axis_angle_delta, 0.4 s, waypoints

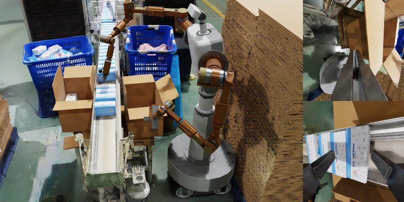R 610 -145 468, 27 33 -90, 1 -94 -34, 61. L 317 145 312, 17 -65 -74, -11 -76 64, 0. Camera 458 1622 1490, -9 -82 -56, -99 10 0

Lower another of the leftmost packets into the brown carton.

right position: -0.6 -0.5 -4.0; rotation: -0.63 0.59 -0.50 0.9; gripper: 6.0
left position: -0.4 0.2 -0.4; rotation: 0.70 -0.38 -0.61 0.2
